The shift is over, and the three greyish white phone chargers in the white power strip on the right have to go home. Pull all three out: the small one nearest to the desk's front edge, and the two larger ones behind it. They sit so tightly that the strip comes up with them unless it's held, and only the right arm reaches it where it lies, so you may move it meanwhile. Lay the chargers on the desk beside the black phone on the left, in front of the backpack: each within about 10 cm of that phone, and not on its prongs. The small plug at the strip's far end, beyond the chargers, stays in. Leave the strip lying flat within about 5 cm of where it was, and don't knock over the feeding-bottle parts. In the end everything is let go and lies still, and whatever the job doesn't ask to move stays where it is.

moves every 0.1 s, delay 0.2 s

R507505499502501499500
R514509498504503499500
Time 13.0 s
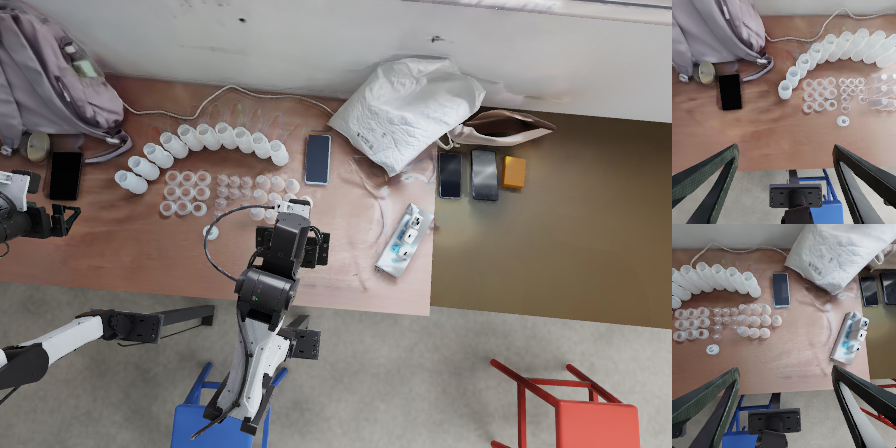C580 R480702280507587548599501483098 L344703295504588548599502489098

R531519496509506497500
R543523492514508496500
R550530488515508495500
R552534489516507495500
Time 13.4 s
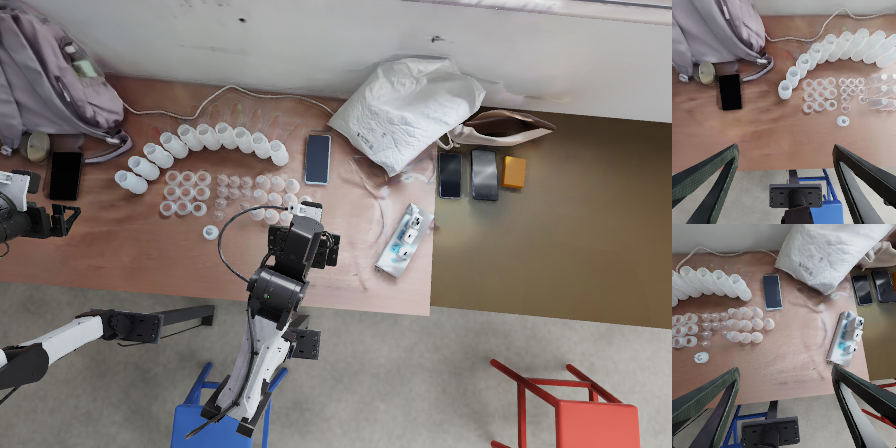C580 R488708280513584552597500476098 L344703295504588548599502489098

R551537491516506496500
R549538491516506496500
R545535493516505497500
R543532493516505497500
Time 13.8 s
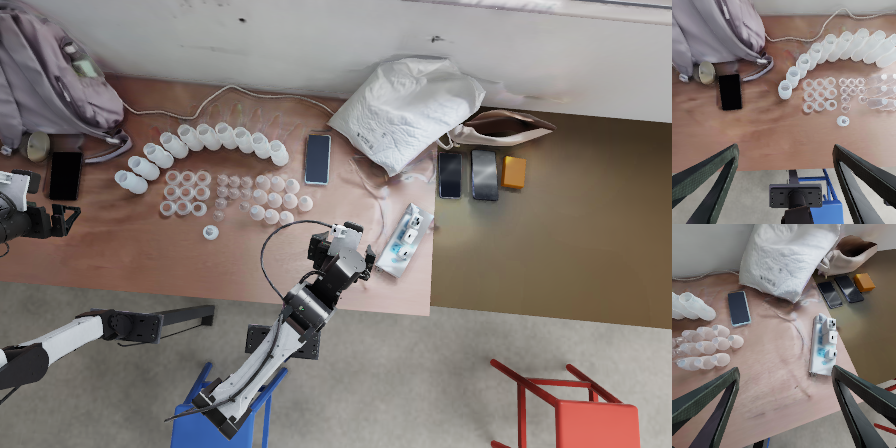C580 R513723277530571564591498459098 L344703295504588548599502489098

R540531495516504497500
R538535495514504499500
R533539495512504501500
R531539496511504502500
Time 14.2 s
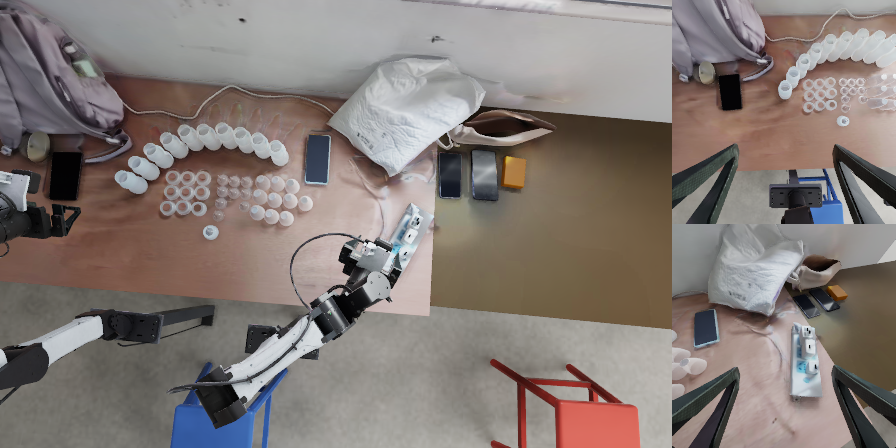C580 R530735275542555572587499451098 L344703295504588548599502489098

R525543497509503503500
R520546497508503504500
R511546498506501505500
R505546498504500506500
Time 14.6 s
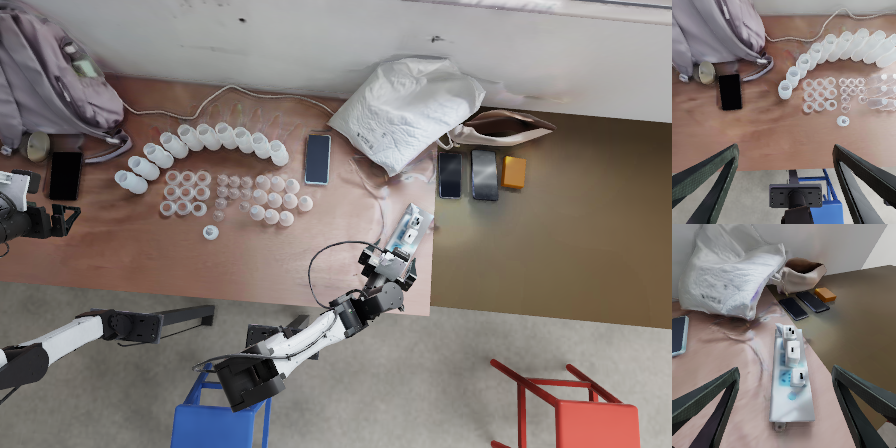C580 R542748275548546575584500446098 L344703295504588548599502489098

R501533499502500505500
R500523499502500504500
R500508500
R500502500
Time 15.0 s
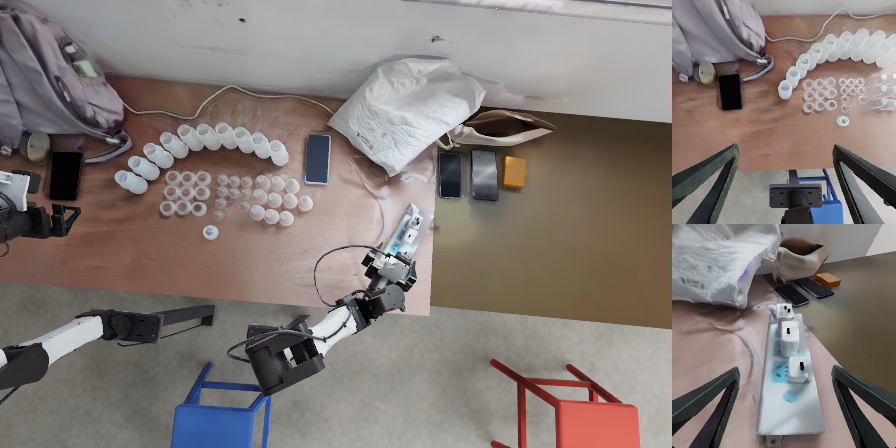C580 R543762274546547575584504446098 L344703295504588548599502489098

hold
hold
hold
hold
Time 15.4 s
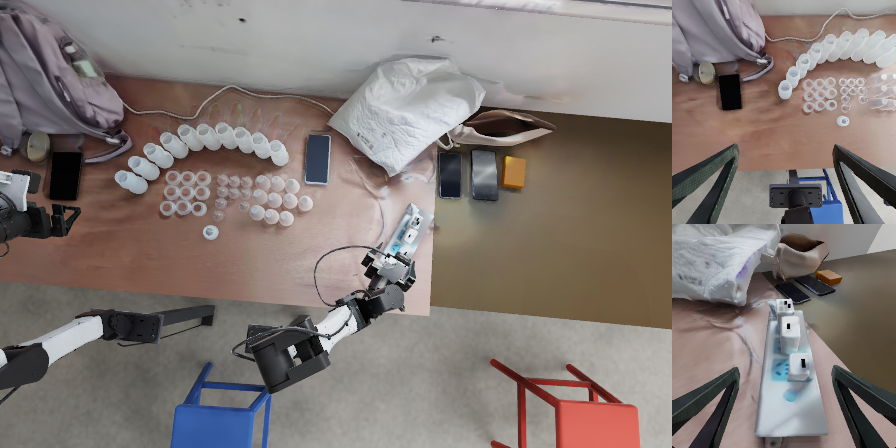C580 R543763274546547575584504446098 L344703295504588548599502489098

hold
hold
hold
hold
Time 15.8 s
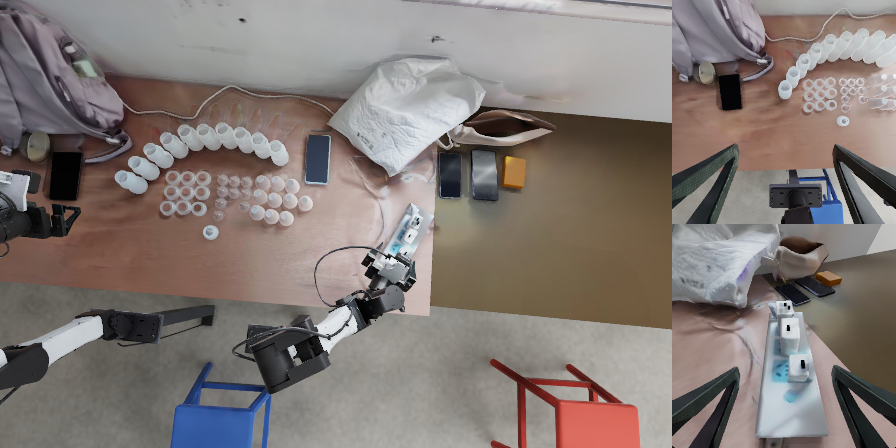C580 R543762274546546576584506446098 L344703295504588548599502489098

hold
R503506500
R505512500500499499500
R505521500
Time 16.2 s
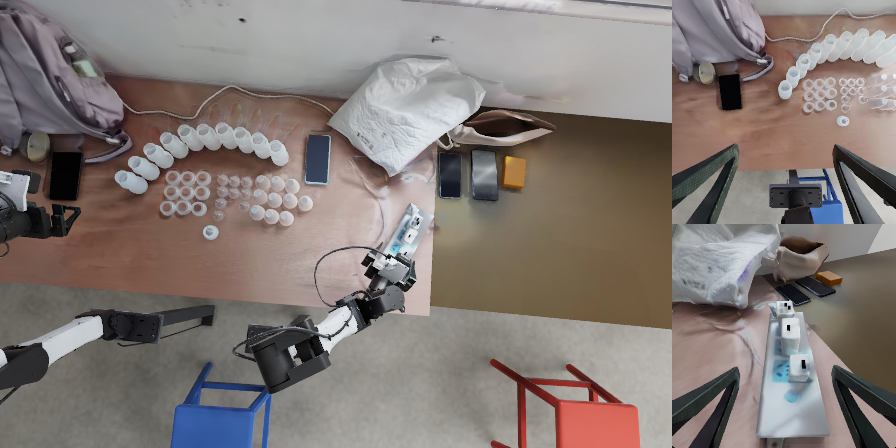C580 R543762275546546576584507446098 L344703295504588548599502489098

R502525501
R499528501
R498530500
R498525500
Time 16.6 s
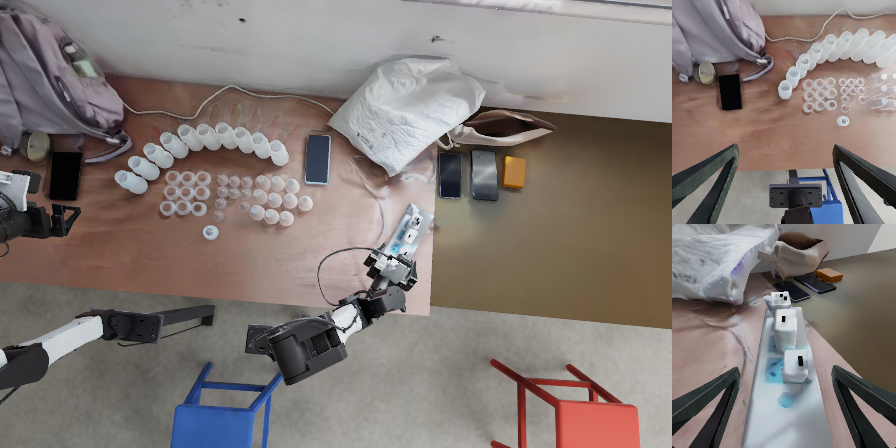C580 R545769275546545577584506446098 L344703295504588548599502489098

R498520500
R499510500
R500504500
R500500501499499499461
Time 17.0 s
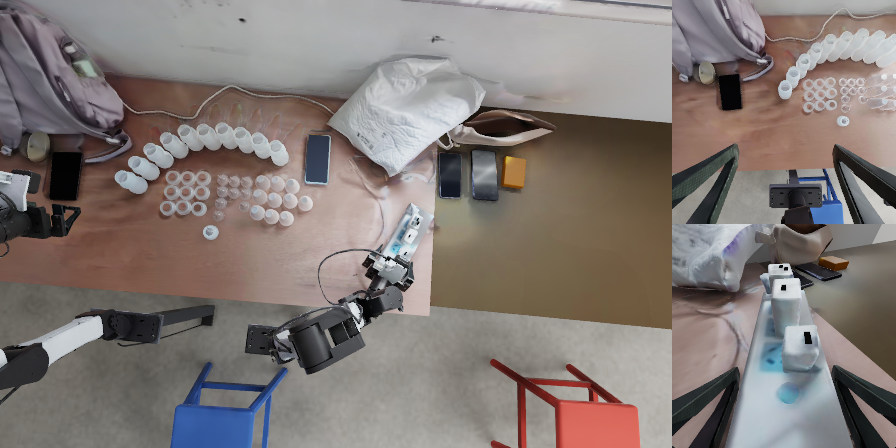C580 R544777275545546577584507446098 L344703295504588548599502489098

R501499501499499499461
R500499501499499499479
R501499501499499499479
R501499501499499499479
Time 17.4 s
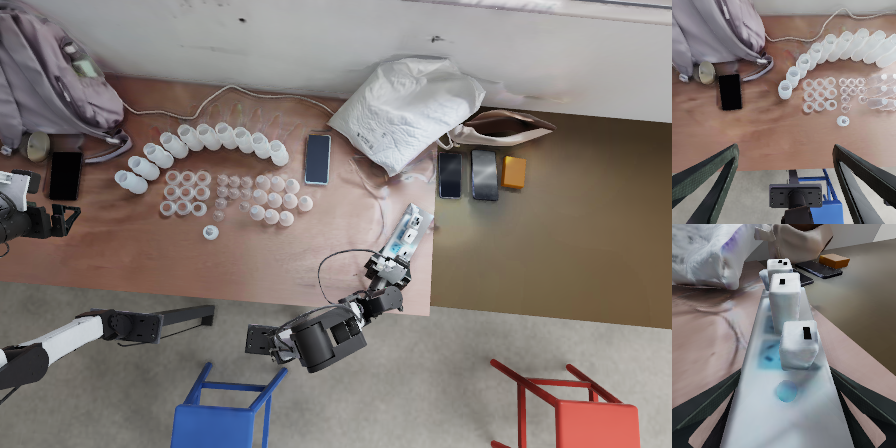C580 R544777274545546576584507446082 L344703295504588548599502489098

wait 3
R501499501
R501498501
hold
hold
R500487501
R501476501
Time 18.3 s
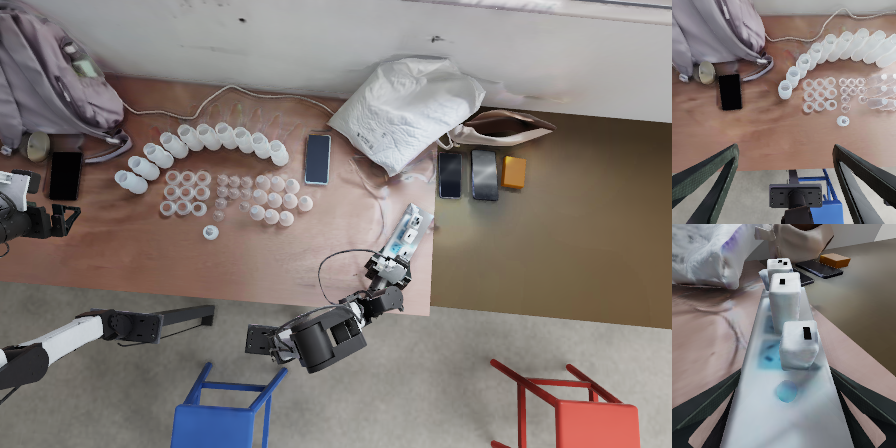C580 R544777274545546576584507446082 L344703295504588548599502489098

R501450501
R503428502503500497490
R496414506506492493490
R493403513510483488490
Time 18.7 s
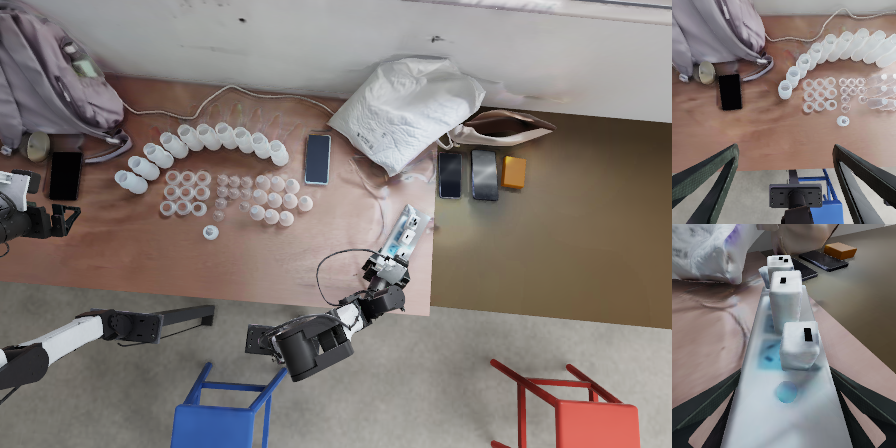C580 R539773272539557573584512446082 L344703295504588548599502489098

R483409518513472486490
R473419520515464485490
R464435521516459486490
R458444520516457487490
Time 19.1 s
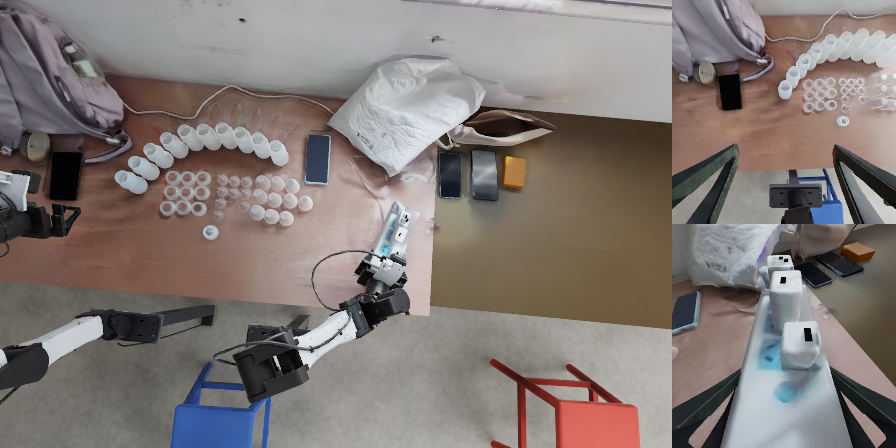C580 R532758272523558578591516462082 L344703295504588548599502489098

R460447520518457486490
R464448519520459485490
R463452520522460485490
R460459519522461487490
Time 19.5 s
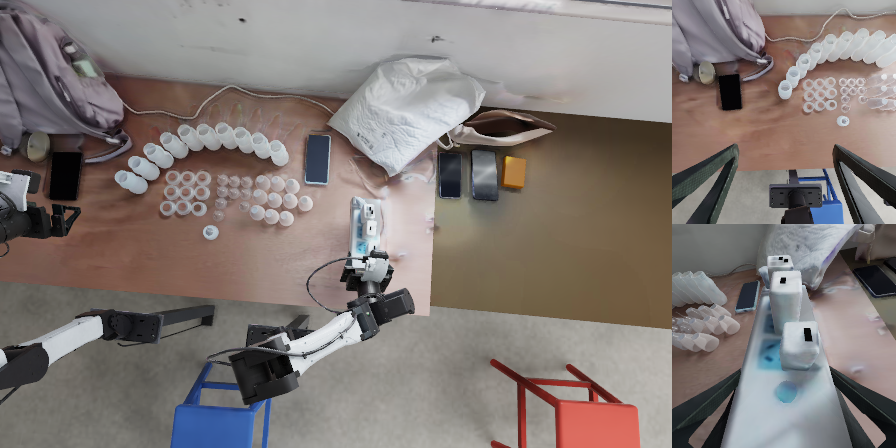C580 R518753274492557582597522494082 L344703295504588548599502489098

R450462520523461488490
R445463520524461489490
R433466519524464491490
R428471518523468493490
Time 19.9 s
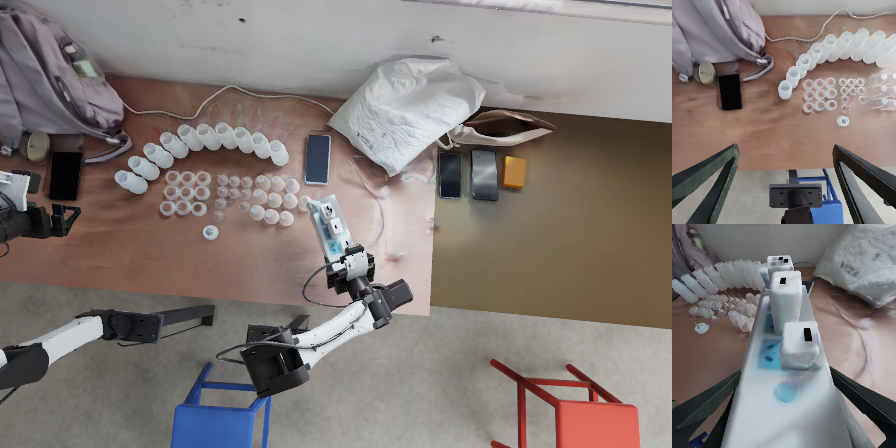C580 R500748275459554573591523535082 L344703295504588548599502489098

R422475514520476497490
R414477508516483502490
R419479506512490506490
R425479504505495513490
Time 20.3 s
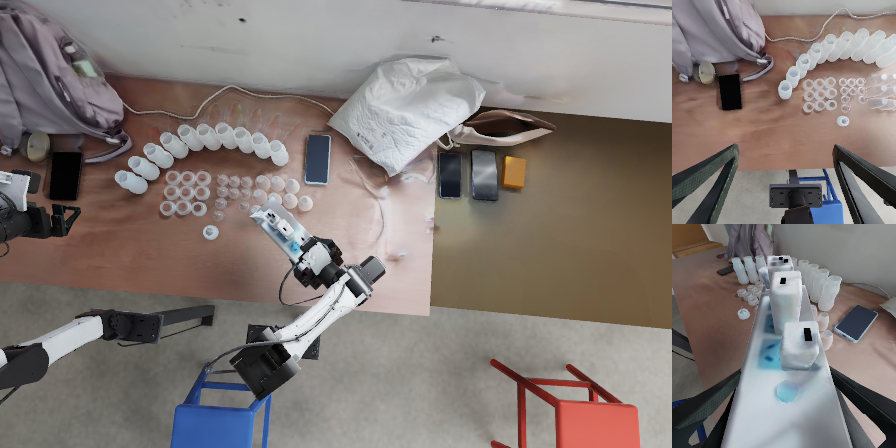C580 R475745278437552558571507570082 L344703295504588548599502489098

R430481501499498519490
R432484498495499520490
R433488495492500519490
R434492494490501518490
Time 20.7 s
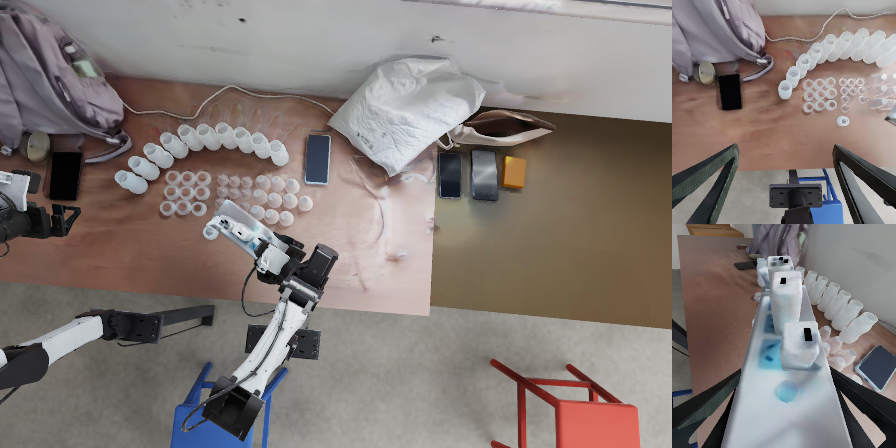C580 R449743280433548556560491579082 L344703295504588548599502489098

R437495495488502516490
R441498496488504513490
R444499500489506510490
R446498502492508508490
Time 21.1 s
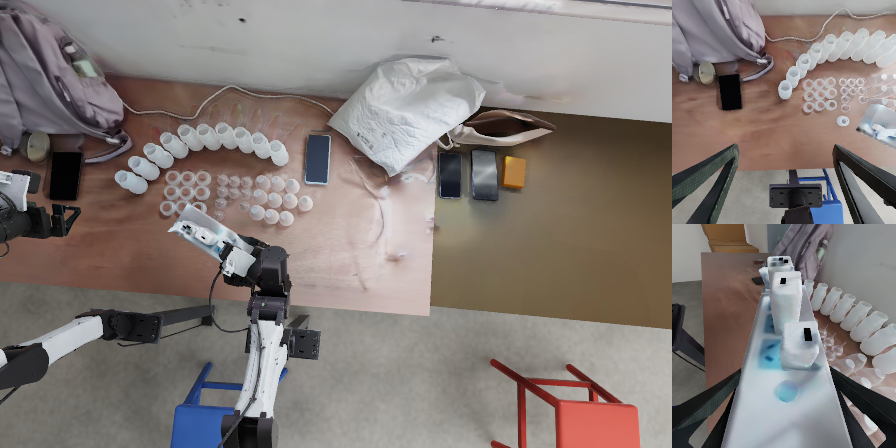C580 R426744278426546550555497584082 L344703295504588548599502489098

R445498506494511507490 L500504500498496499500
R444501508495512506490 L501508499496492499500
R438503510495515505490 L501517499492483498490
R432502512497517505490 L502525498488475496490
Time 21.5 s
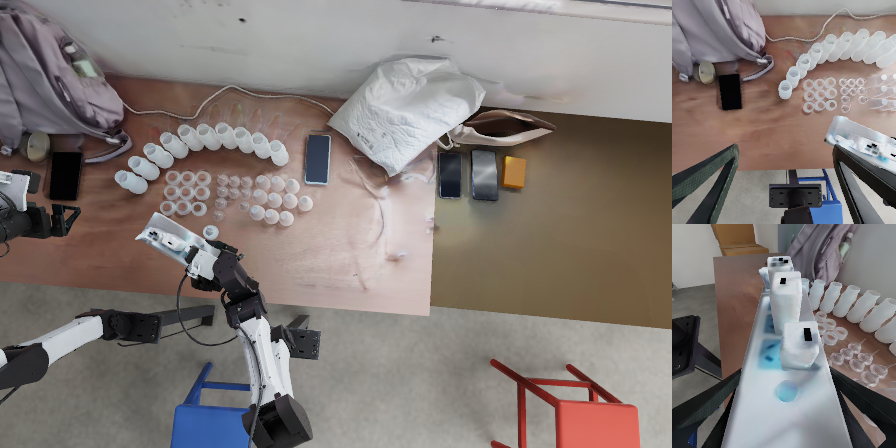C580 R404747274424547545552502585082 L344703295503588548600501491098

R430502516500517506490 L500531497485469495487
R429494524504518509490 L499531497485465496491
R448501527505517512490 L499531496485464496488
R467515525505516513490 L499530496485463496492
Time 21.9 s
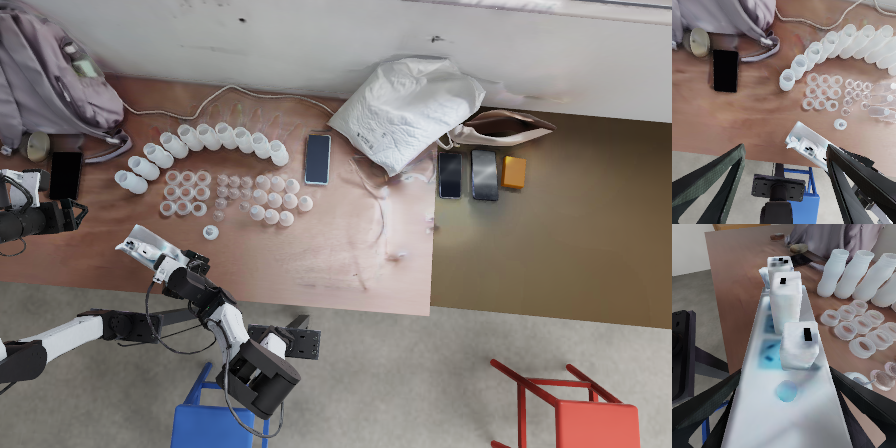C580 R383762270431557544555502584082 L346711294498594535599497515081

R484522521504513511490 L500532496484464495490
R494526516502511508490 L501533496484464495493
R498521510501508507490 L502537495482466493491
R498515507501506508490 L504538494481468492494
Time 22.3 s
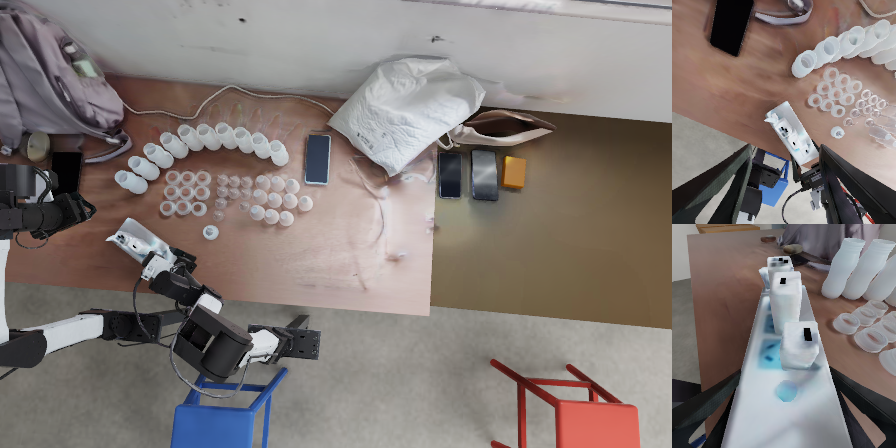C580 R375774274432552552561501579082 L347721294494598516588497547067

R510523499497506501490 L506543494480472487494
R522535490492506493490 L508546493479475483500
R536555481487505484490 L508547492478479480500
R549574472483505477490 L510546494479483478500
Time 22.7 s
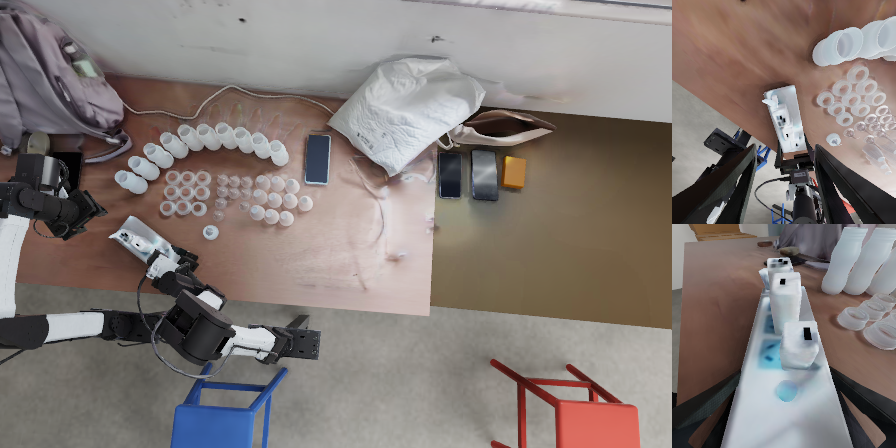C580 R373777275430547553562503578082 L348732293500600497574502567060

R556584468481504472490 L510535496485488481500
R565598462478504467490 L509524497490492484500
R563592463480504469490 L507511499495495489500
R563590464481503469490 L505505500498497493500
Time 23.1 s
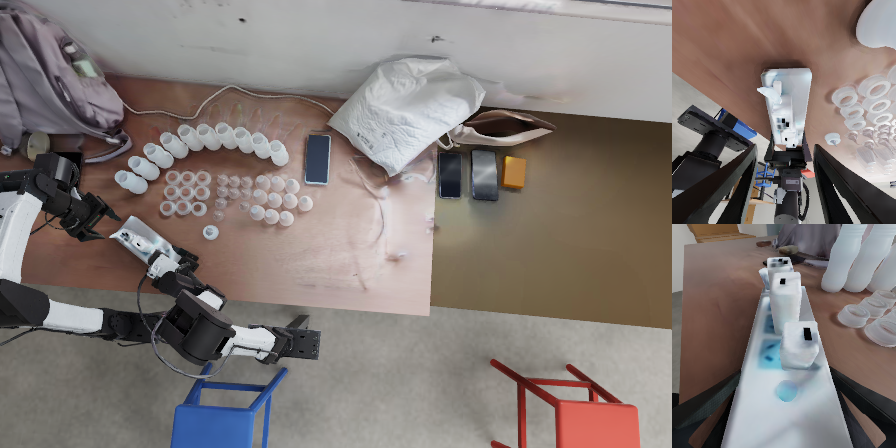C580 R373777275430548553563506578082 L350746291522595477562505578059

R563590464481503468490 L503503500499498496500
R563590464481503468490 L501503500499499497500
R563590464482503468490 L500503499
R563590464482503468490 L500503500
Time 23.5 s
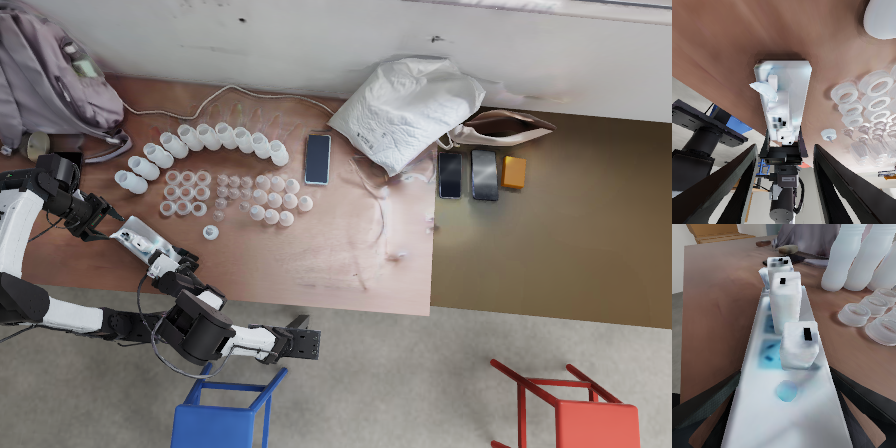C580 R373777275430548553563506578082 L351747291526594476561503579059

R563590464481503468490 L500503500
R563590464481503468490 L500502500
R563590464482503468490
R563590464482503468490
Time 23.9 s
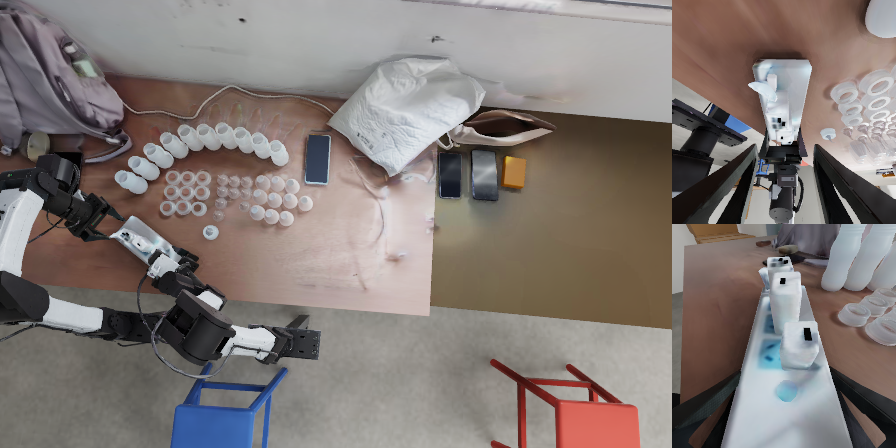C580 R373777275430548553563506578082 L351748291528593476560503580059

R563590464481503468490
R563590464482503468490
R563590464482503468490 L502507494500498501500
R563590464482503468490 L504514489500496501500
R563590464482503468490 L506521486500495500500
R563590464481503468490 L507521488501494501500
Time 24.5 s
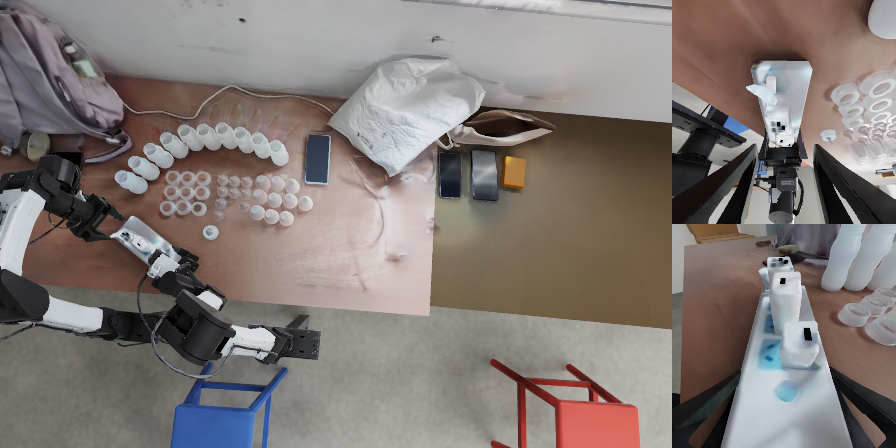C580 R373777275430548553563506578082 L351752290528593475560503580059

R563590464481503468490 L505521493502496501500
R563590464482503468490 L504522496501497501500
R563590464482503468490 L504517499
R563590464482503468490 L504514499
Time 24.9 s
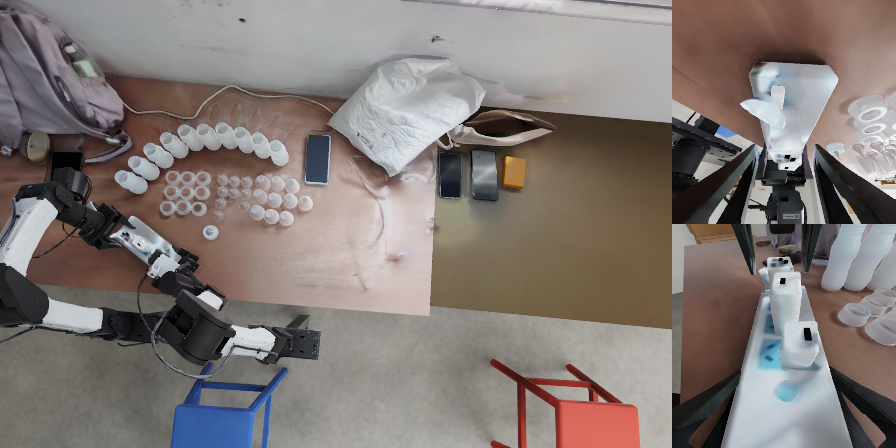C580 R373777275430548553563506578082 L352762287529593476556503583059

R563590464482503468490 L503508499
R563590464482503468490 L503504498
R563590464482503468490 L503500499500500500460
R563590464482503468490 L503499500500500500460
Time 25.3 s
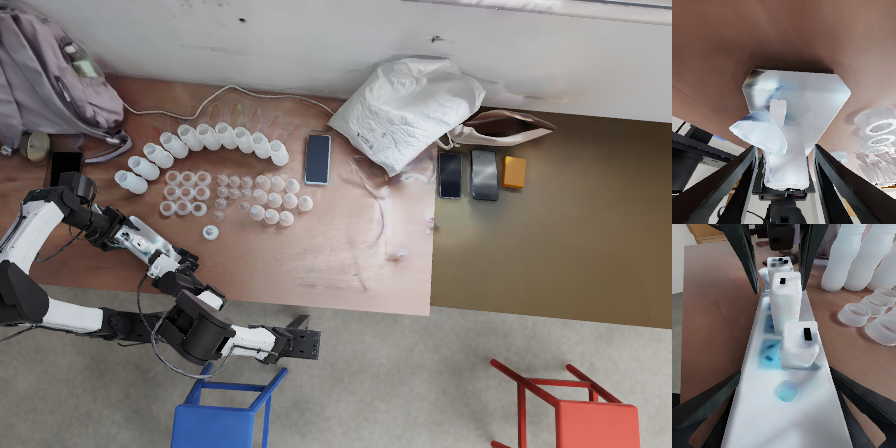C580 R373777275430548553563506578082 L352765287529593477556503583059

R563590464482503468490 L503499500500500500461
R563590464482503468490 L501499499500500501472
R563590464482503468490 L501499499500500501472
R563590464482503468490 L500499500500500501472
